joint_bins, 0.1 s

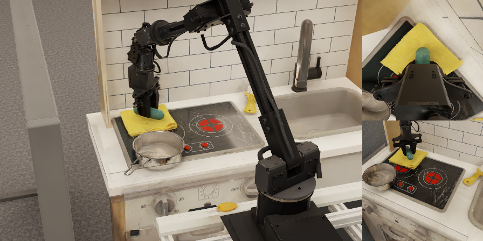R joints 20 37 -11 0 63 -29, 390 139 33, 0 -1 -100, 75 -66 0, 23. Camera -665 336 640, 83 -21 -51, -25 -97 0

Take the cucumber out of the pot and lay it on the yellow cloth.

128 128 129 128 128 128 0
